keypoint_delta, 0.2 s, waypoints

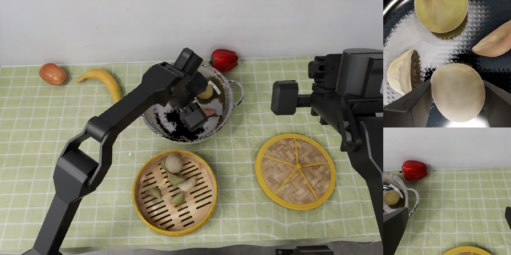R 241 517 334, -2 65 76, 100 0 2, 86. L -21 767 432, 20 94 29, 55 14 -82, 41. Camera 806, -1 91 42, 100 1 0

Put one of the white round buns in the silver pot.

R500500500500500500500500500 L501508501508501488492497512
